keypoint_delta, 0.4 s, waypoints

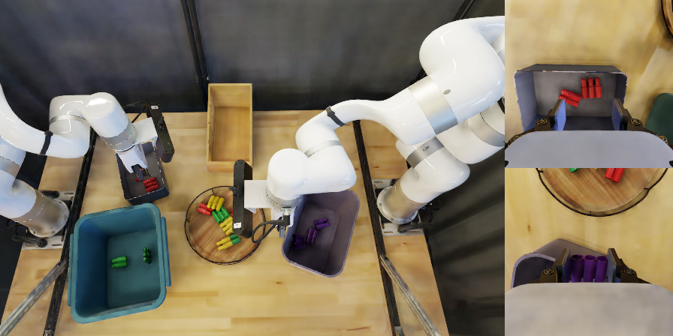R 60 815 249, 0 100 0, -1 0 100, 42. L -335 868 418, 0 100 0, 37 0 -93, 59. Camera 991, -1 90 43, 100 1 0

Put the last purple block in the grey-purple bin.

R618509506500501542501501457 L500500500501500496498500504
